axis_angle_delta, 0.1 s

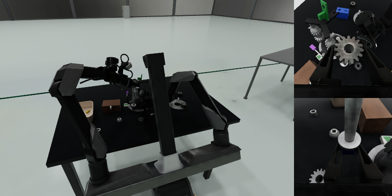R 321 82 80, 25 92 -30, 96 -26 2, 22. L 312 85 268, 44 -74 -50, -87 -49 -4, 51. Camera -512 246 680, 81 -25 -53, -29 -96 0

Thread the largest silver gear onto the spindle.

right position: 0.0 0.0 0.0; gripper: 0.0
left position: 0.3 0.2 0.2; rotation: -0.67 -0.70 0.26 2.1; gripper: 4.0
